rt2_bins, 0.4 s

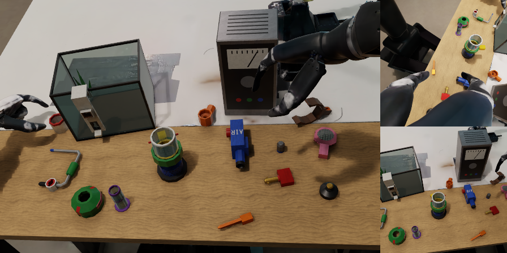R 430 -157 257, -36 60 -72, 87 49 -2, 52, tips -18 68 182, -20 140 190, -26 87 129, -44 91 126, -64 96 121. L 535 376 54, 28 -76 -59, 94 34 0, 57, tips 9 86 159, 9 168 163, 19 114 109, 37 109 105, 54 114 103. Camera 12 -189 710, 60 23 -76, 19 -97 -14

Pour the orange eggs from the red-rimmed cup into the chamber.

0 128 128 128 128 128 128 84 128 128 128 128 128 128 128 128 128 128 128 128 128 128 128 129 123 122 128 128 128 77 128 128 128 128 128 128 128 128 128 128 128 128 128 128 128
